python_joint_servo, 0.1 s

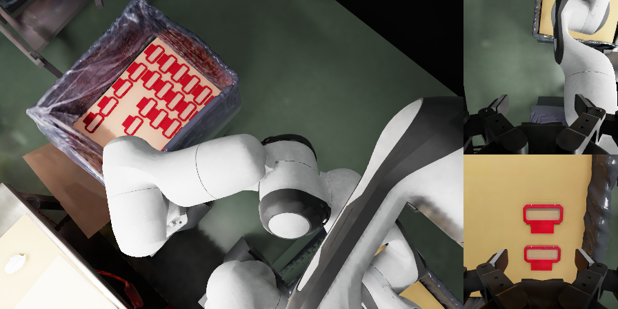R joints -35 63 -44 -93 56 133 37, -200 452 -45, 0 1 -100, -9 -100 -1, 85. L joints 0 -33 -1 -119 -1 87 44, -368 191 517, -4 1 -100, 100 1 -4, 85. Camera -102 6 1079, -13 -12 -98, -67 74 0
right.servo_j([-0.603, 1.100, -0.760, -1.631, 0.983, 2.314, 0.653])
right.gripper.move(0.085)
left.servo_j([-0.003, -0.583, -0.015, -2.069, -0.018, 1.526, 0.761])
left.gripper.move(0.085)

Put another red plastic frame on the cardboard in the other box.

right.servo_j([-0.600, 1.105, -0.761, -1.633, 0.981, 2.311, 0.657])
